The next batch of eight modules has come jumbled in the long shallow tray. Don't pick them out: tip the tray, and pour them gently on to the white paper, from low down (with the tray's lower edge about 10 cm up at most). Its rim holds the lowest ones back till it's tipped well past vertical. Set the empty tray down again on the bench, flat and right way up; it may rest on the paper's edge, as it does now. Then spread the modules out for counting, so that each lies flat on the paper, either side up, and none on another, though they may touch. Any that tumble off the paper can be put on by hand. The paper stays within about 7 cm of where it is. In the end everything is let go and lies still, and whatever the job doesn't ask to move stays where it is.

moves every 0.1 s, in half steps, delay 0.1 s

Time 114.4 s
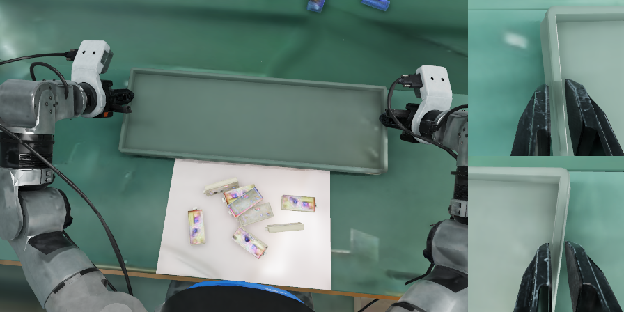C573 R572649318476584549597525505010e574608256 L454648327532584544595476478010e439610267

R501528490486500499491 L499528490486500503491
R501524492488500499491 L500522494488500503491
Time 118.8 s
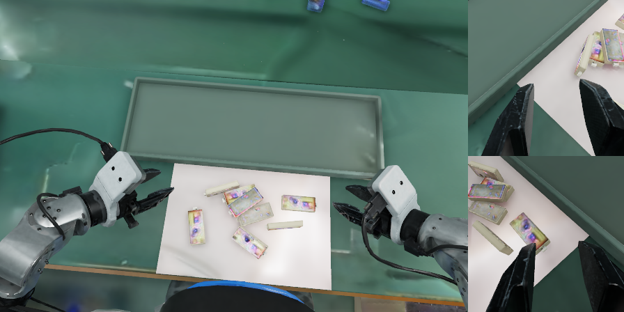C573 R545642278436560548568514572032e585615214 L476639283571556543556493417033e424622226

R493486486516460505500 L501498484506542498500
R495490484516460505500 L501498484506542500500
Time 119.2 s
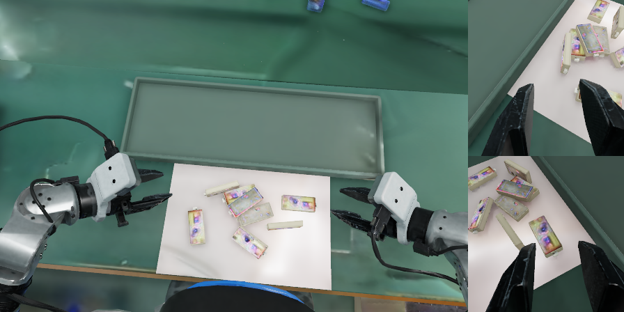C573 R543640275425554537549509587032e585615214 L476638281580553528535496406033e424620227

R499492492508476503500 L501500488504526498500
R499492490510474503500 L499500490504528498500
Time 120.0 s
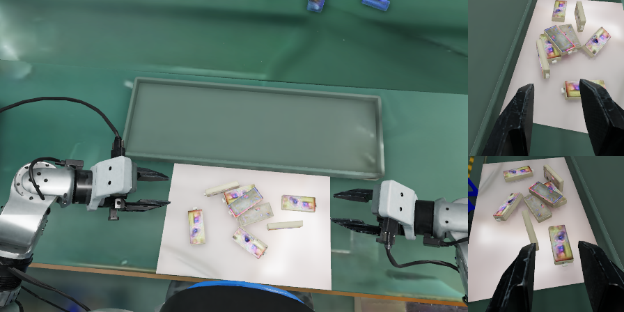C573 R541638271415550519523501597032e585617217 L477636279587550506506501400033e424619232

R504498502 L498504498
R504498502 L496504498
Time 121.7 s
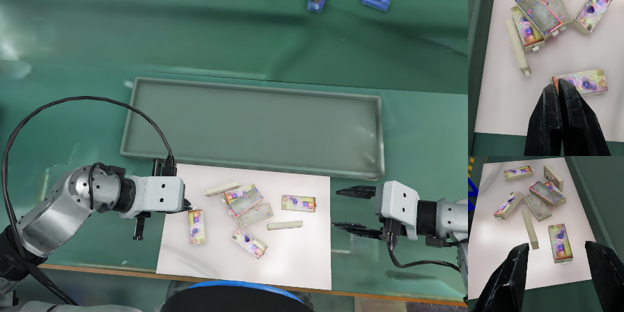C573 R542637271415549519523501597044e585616217 L487648273566575497491504400000e425613243

R478508504499490490500 L506546479494508527500
R459516509498480480500 L497544482493502515500
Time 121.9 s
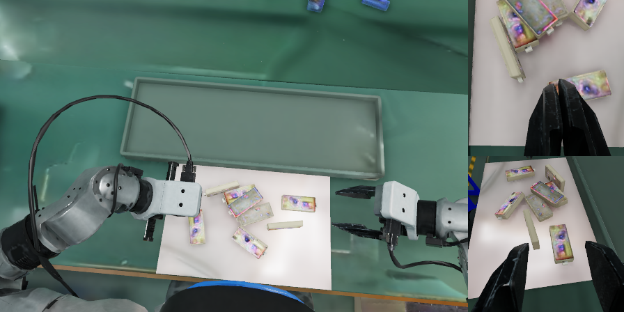C573 R541637272415549518521500598044e586615219 L488651272558581494487502401000e426614247

R441530513498476472500 L502530498496500504500
R435542511494478470500 L513510511
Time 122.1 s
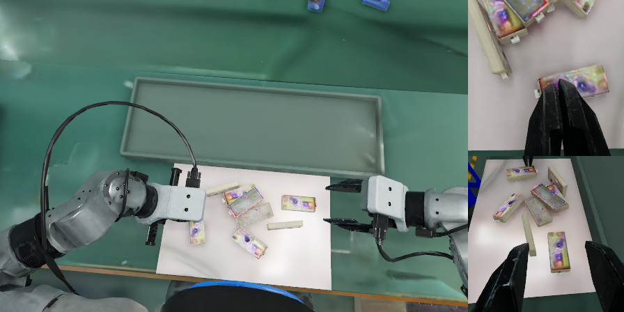C573 R535638274418556512513497599044e586615225 L488655271556582492488499401000e427615248

R450540506492484479500 L513502513
R452546506492484477500 L514502521
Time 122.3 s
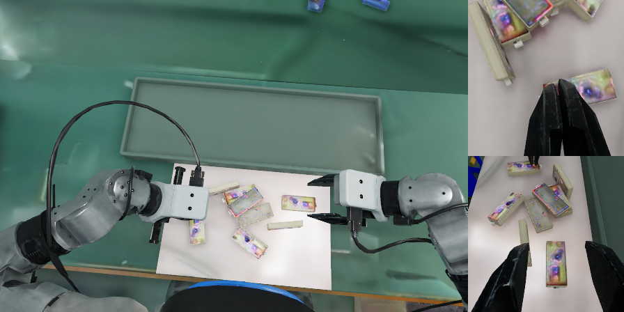C573 R529640275421560506505497600044e585616231 L489655272557582493488500401000e428616249

R449550512494482474500 L520502531
R461538511498484478500 L516502527
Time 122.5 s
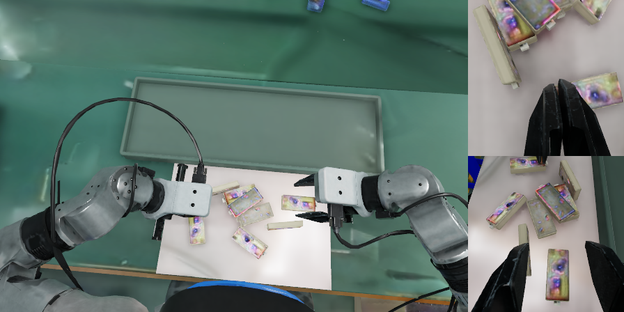C573 R524643276424565501499498600044e583617237 L491654275557582493487501401000e429617252

R471546510496484474500 L510506529
R473548514498482472500 L511504537
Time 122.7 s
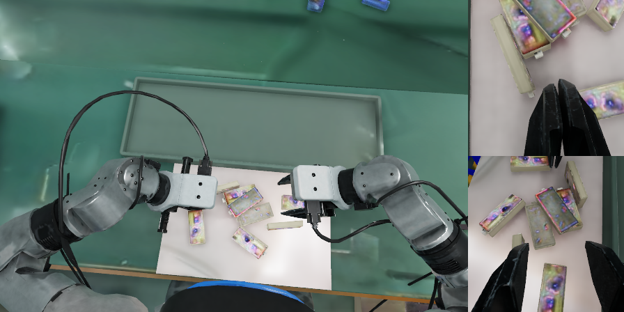C573 R521646277428569497494499600044e580618244 L492655277557582493488500401000e431618255

R473546516500476468500 L509500545
R487546511497476466500 L501502544
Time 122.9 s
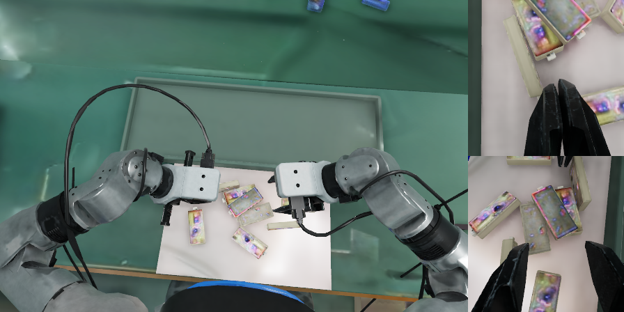C573 R517649278434575491486499599044e577618249 L493655281557582493488500401000e432619257

R498540506498486476500 L487498519
R504534504501496486500 L482494495
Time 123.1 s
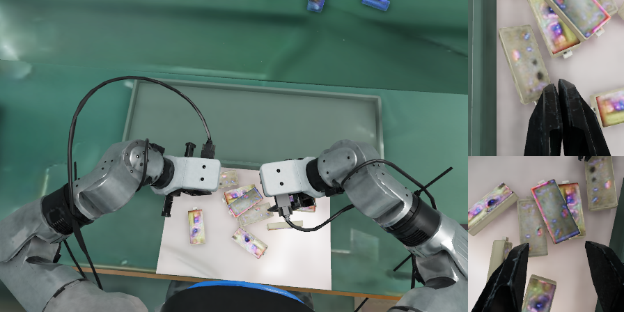C573 R516653278441579486479502598044e574618252 L492655283556582492488499401000e432618257

R507520491 L476492476
R505506484 L477490468
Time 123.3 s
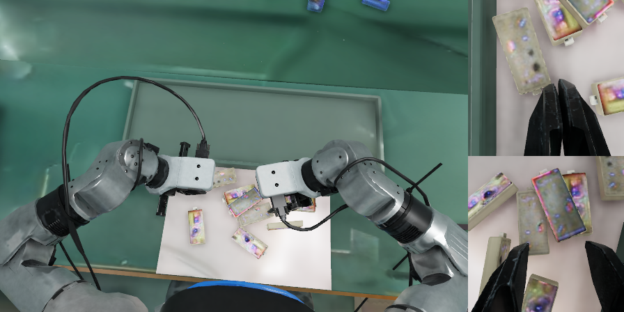C573 R516655278442580485479503598044e574619252 L488656281555583492489498401000e430617254

R497500466 L479488465504504496500
R489498457 L481488467504504496500
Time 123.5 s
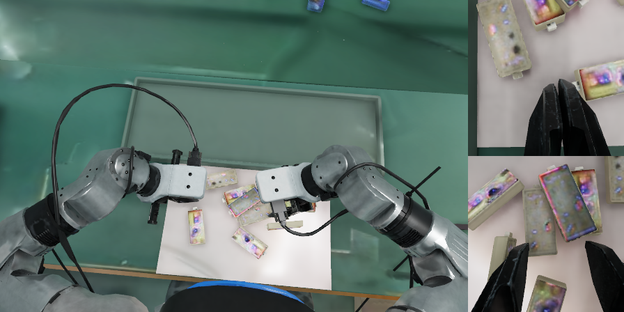C573 R517656275443581486479503598044e575619251 L485656278554583492489497401000e428615251

R475498460 L494478480504504494500
R467498466 L506466494504504494500
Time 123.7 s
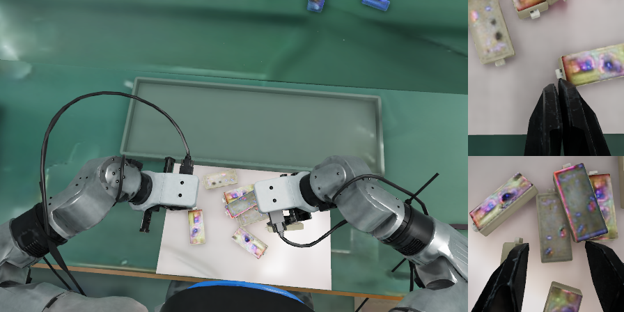C573 R515656271443581486479502598044e575620251 L483655275555583492489497401000e426613248

R464500471 L510454501504502494500
R462502471 L506448500
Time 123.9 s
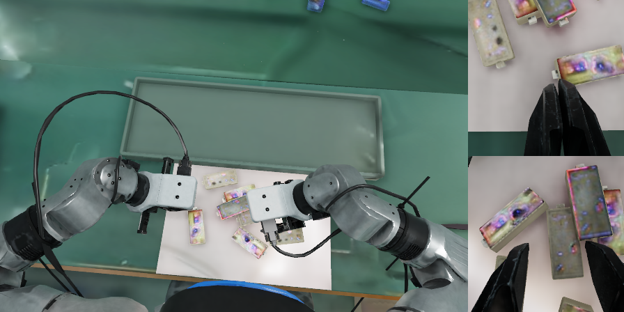C573 R511656268443581487479502598044e573621252 L484652276556583493488500401000e426611247

R462502473 L502456500501496486500
R462502473 L500466502500492474500
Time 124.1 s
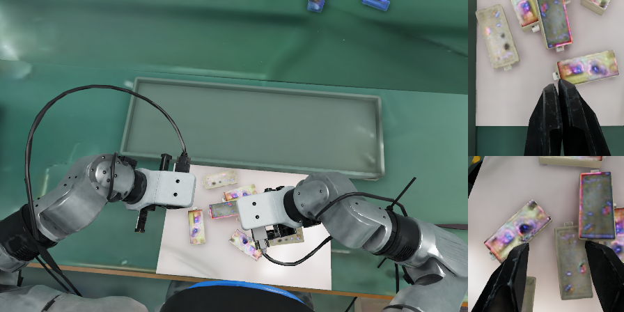C573 R507655266443581486479502598044e571623253 L483648275557582493489499401000e425609246

R462502475 L496468506501488464500
R464502473 L497458518507486459500
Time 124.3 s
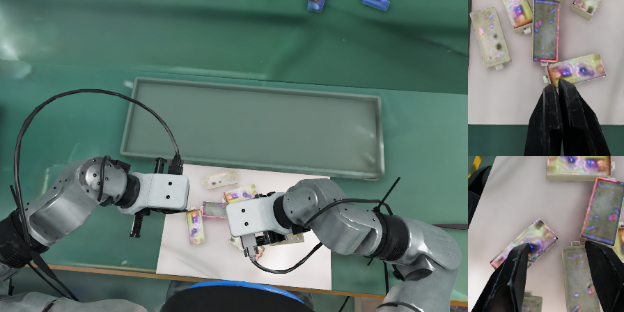C573 R503655263442581486479502598044e567624255 L482648273564577492493496400000e424607242

R479492484 L494448523509488457500e491516457
R496480494 L488442527511488457500e493538458
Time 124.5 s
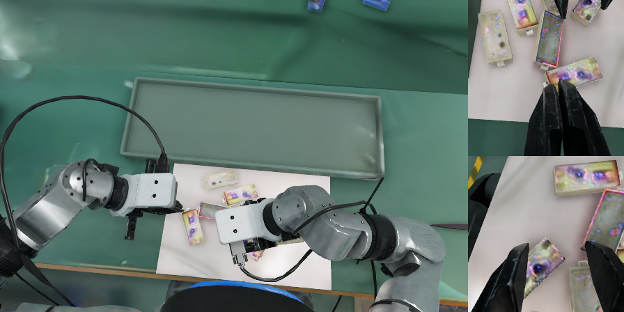C573 R500655261443581486479502598044e565625257 L481646274573569495497496400000e423608238

R502464504 L480442526511486461500
R500454502 L472446522509486465500
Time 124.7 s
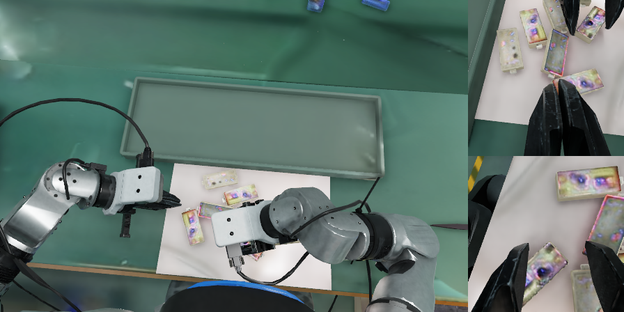C573 R500652262443581487480501598044e563624259 L479642276581559500502498400000e423611234

R529466506500504506500 L483460515506490475500
R559480514501512512500e580476446 L495474508505496488500
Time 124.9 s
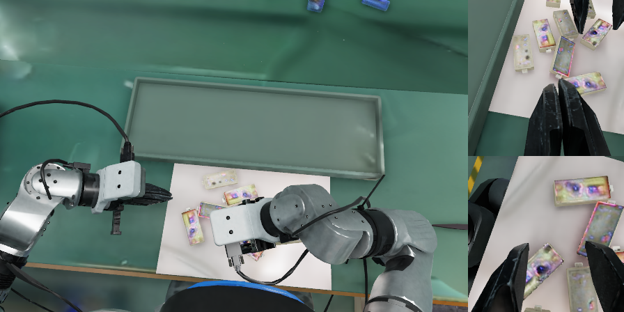C573 R502649261443581486480502598044e566623258 L477639278585552505506499400000e423613232

R578488518503514516500e600476414 L500488504
R541484507503504516500 L502492500
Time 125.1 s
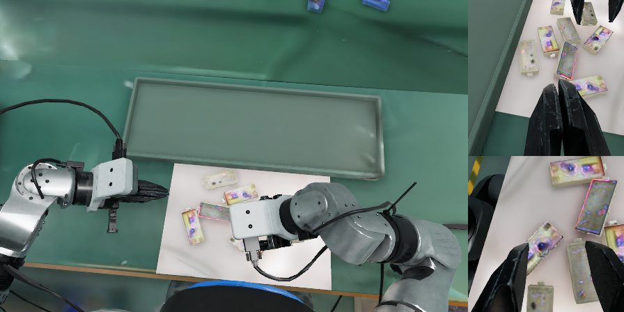C573 R510649263440579490487503599044e572621252 L476638278585552506507500400000e423613232

R539484511505504518500 L502494500
R556486520505508518500 L502494500
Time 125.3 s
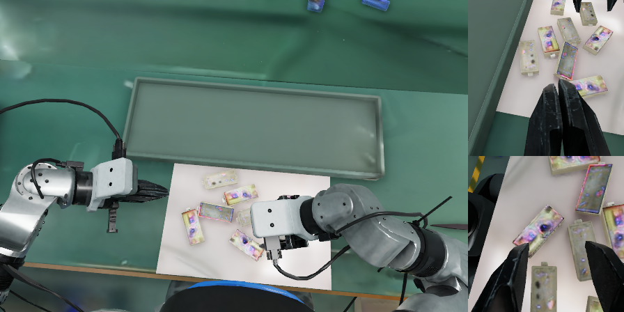C573 R512647263436576490487502599044e578620245 L476638278585552506507500400000e423613232

R576488524505514516500 L502494500
R548484524511508511500 L502496500
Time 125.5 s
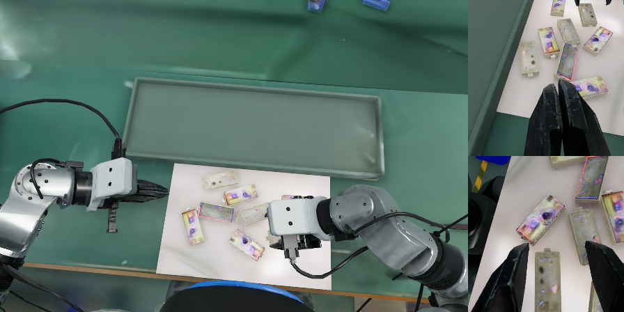C573 R520648264432573493493504600044e582619238 L477637278586551506507500400000e423613231

R550482524511508511500
R562486523507512514500
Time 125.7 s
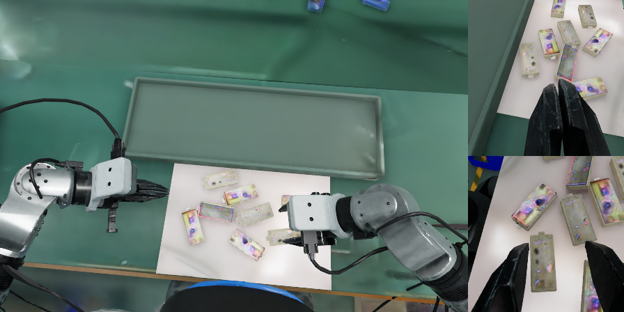C573 R523646265429570495494501600044e584618233 L477637278586551506507500400000e423613231

R576488524505516514500
R556486522509510511500
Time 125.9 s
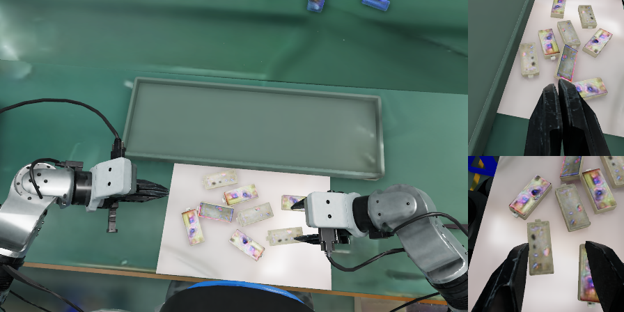C573 R530646267426567499501502600044e585617228 L477637278586551506507500400000e423614231

R544478521509512513500
R535474515505516516500
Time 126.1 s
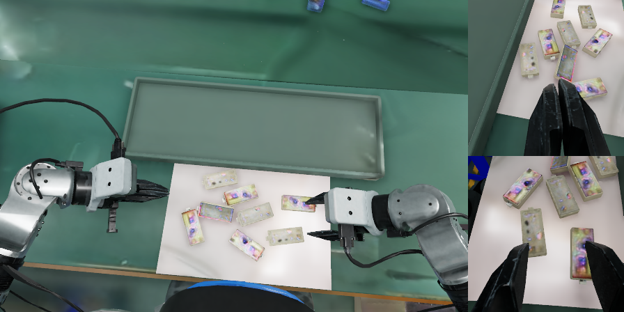C573 R534645269423564503504500600044e585617225 L477637278586551506507500400000e423614231

R533472512503518518500e506484471
R523478510503512512500e504482480
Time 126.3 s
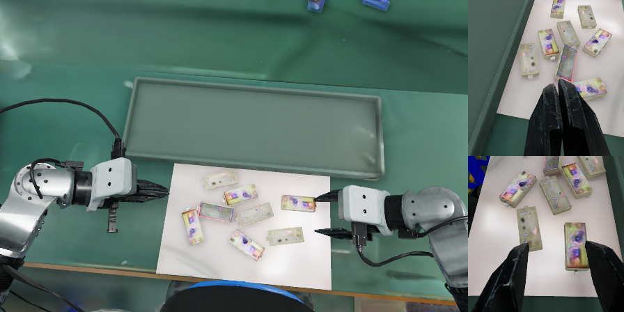C573 R537643269420560507510501600044e585617223 L477637278586551506507500400000e423614231

R517480509503512510500
R513482509503512510500
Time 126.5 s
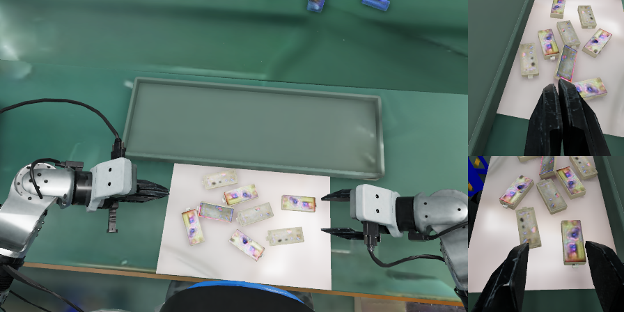C573 R538642270419557510512501599044e586616221 L477637278586551506507500400000e423614231

R514484505503512510500
R513482507503510510500
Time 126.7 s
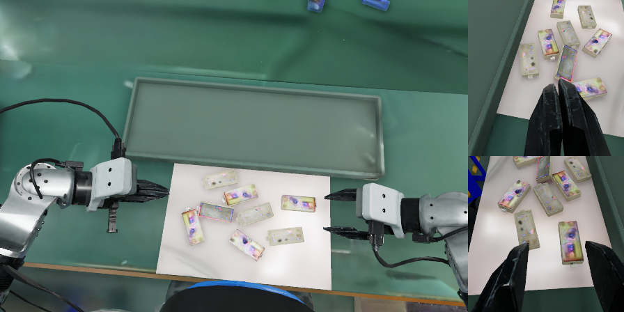C573 R539641270417555513516501599044e586616220 L477637278586551506507500400000e423614231

R513484507503510510500
R511484507503508508500
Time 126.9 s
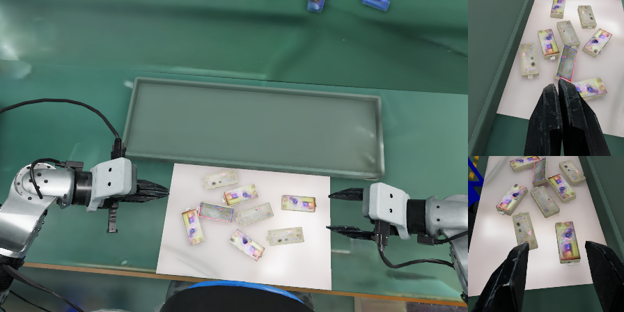C573 R540639271416552516519501598044e586616219 L477637278586551506507500400000e423614231

R510486505503508508500
R506490504502506506500
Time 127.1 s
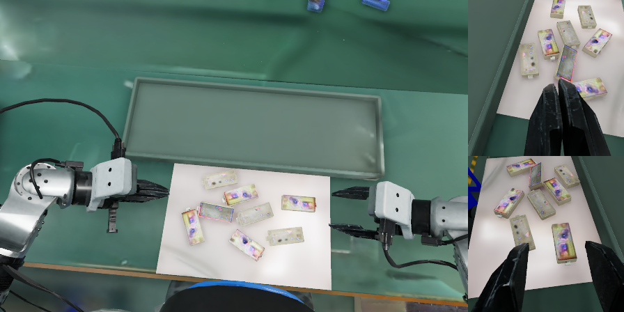C573 R541638271416550518522501598044e585616218 L477637278586551506507500400000e423614231

R504494502
R502496502
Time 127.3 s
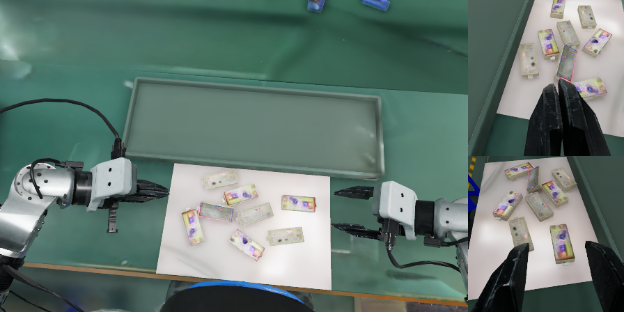C573 R541638271415549519523501597044e585616217 L477637278586551506507500400000e423614231

hold
hold
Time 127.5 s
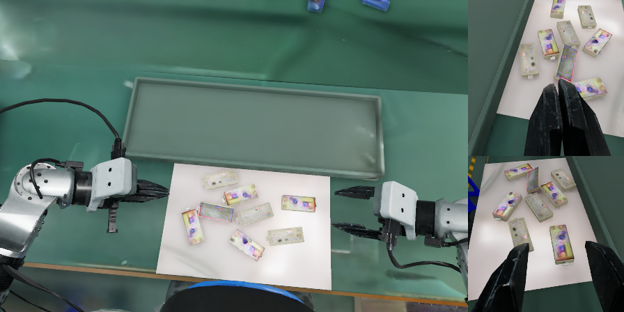C573 R541638271415549519523501597044e585616217 L477637278586551506507500400000e423614231

hold
hold
hold
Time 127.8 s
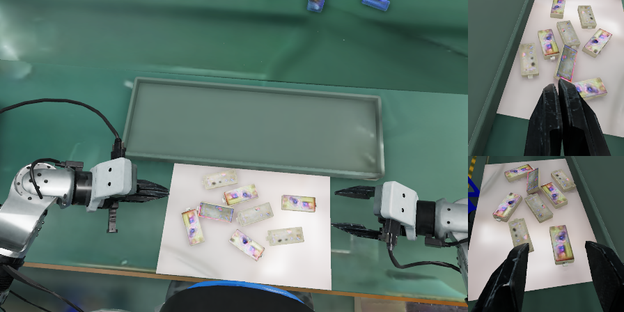C573 R541637271415549519523501597044e585616217 L477637278586551506507500400000e423614231

L510528503499498512514
L523556508498496524509
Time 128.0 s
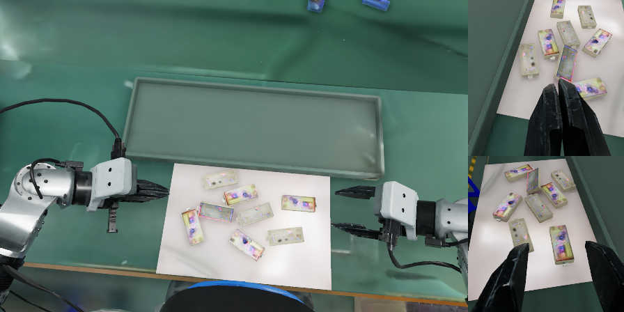C573 R541637271415549519523501597044e585616217 L477637278586551506507501400003e423613232

L529580508495494535506
L526590504493494539500
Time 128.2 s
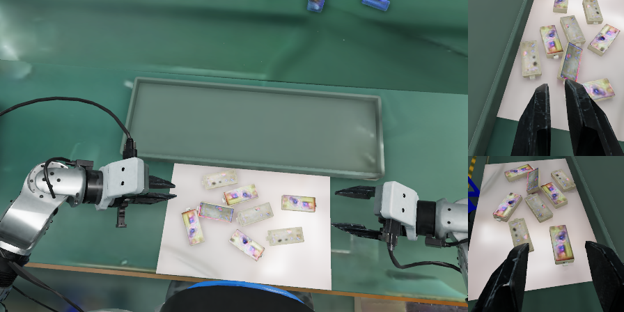C573 R541637271415549519523501597044e585616217 L481642280581558507508502400010e423612235

L518576501491494541500
L508558497491494541500
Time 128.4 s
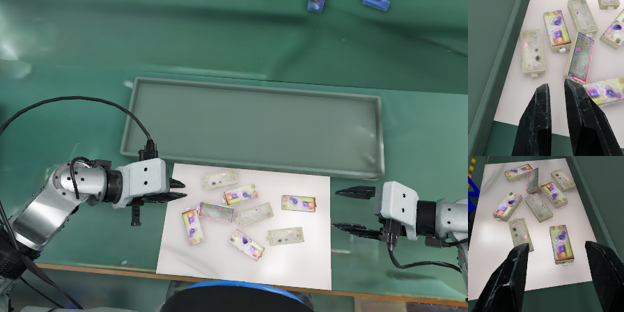C573 R541637271415549519523501597044e585616217 L484648281574566508508502400010e424612240

L502548494489492541500
L500544496491490541500
